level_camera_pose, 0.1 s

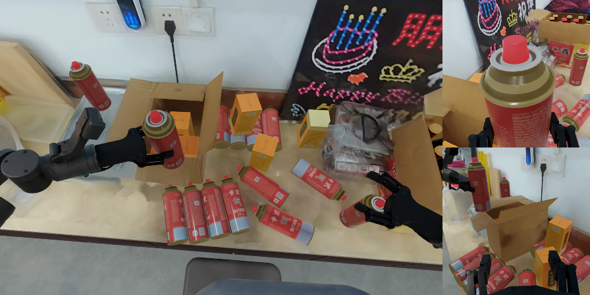R 295 481 155, -84 1 54, 54 2 84, 71. L -129 486 274, 90 21 38, 39 0 -92, 64. Camera 837, 0 88 47, 100 0 0
R574620289416501554554502584071 L468621318590521538539500408064

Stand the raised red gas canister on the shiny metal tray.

R585632284427502568568504573072 L453622325583521551553500415023
